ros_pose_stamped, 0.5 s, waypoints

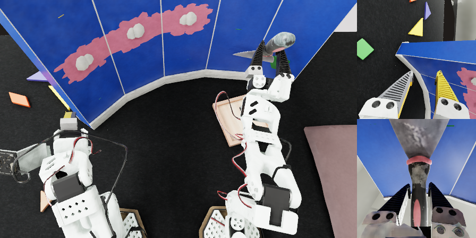R 284 -170 234, 92 -20 32, 21 98 1, 21. L 165 181 164, 72 30 -62, 67 -10 74, 28. Camera -12 3 573, 42 -3 -91, -1 -100 2
right_pose: {position: {x: 0.2836, y: -0.1703, z: 0.2343}, orientation: {x: 0.066, y: 0.579, z: -0.085, w: 0.808}}
right_gripper: {position: 0.0205}
left_pose: {position: {x: 0.1654, y: 0.1807, z: 0.1643}, orientation: {x: 0.623, y: 0.649, z: 0.400, w: 0.174}}
left_gripper: {position: 0.0282}

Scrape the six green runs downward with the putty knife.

right_pose: {position: {x: 0.2763, y: -0.2011, z: 0.2440}, orientation: {x: 0.092, y: 0.571, z: -0.122, w: 0.807}}
right_gripper: {position: 0.0000}
left_pose: {position: {x: 0.1655, y: 0.1807, z: 0.1644}, orientation: {x: 0.622, y: 0.650, z: 0.401, w: 0.175}}
left_gripper: {position: 0.0281}
